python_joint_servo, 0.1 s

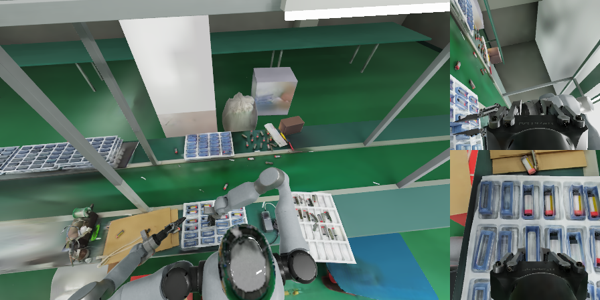R joints -149 -90 79 97 94 -28 0, 333 156 53, 0 38 -93, 100 2 0, 26. L joints 135 -14 -45 -96 -115 18 73, 318 280 241, 52 -84 13, -24 0 97, 37. Camera -65 42 1298, 64 -4 -77, -9 -100 -3
right.servo_j([-2.604, -1.575, 1.387, 1.697, 1.635, -0.480, 0.008])
right.gripper.move(0.026)
left.servo_j([2.355, -0.239, -0.784, -1.673, -2.002, 0.316, 1.268])
left.gripper.move(0.037)

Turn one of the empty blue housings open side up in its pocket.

right.servo_j([-2.633, -1.562, 1.400, 1.691, 1.618, -0.491, 0.014])
right.gripper.move(0.019)
